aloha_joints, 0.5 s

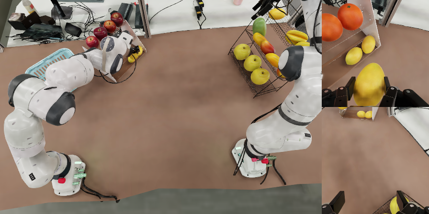R joints -11 20 -8 -73 32 86 -81, 650 -577 435, 5 48 -87, 90 -40 -17, 89. L joints -59 30 24 -107 -11 168 -37, 644 105 208, 52 -22 -83, 6 -95 29, 56. Camera -160 -21 1158, 40 -2 -92, -9 -100 -2
[-1.025, 0.516, 0.425, -1.875, -0.198, 2.933, -0.649, 0.62, -0.193, 0.352, -0.138, -1.266, 0.567, 1.504, -1.417, 1.00]

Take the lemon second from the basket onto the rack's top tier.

[-1.039, 0.405, 0.352, -1.885, -0.311, 2.951, -0.734, 0.17, -0.210, 0.213, -0.087, -1.610, 0.895, 1.550, -1.425, 1.00]
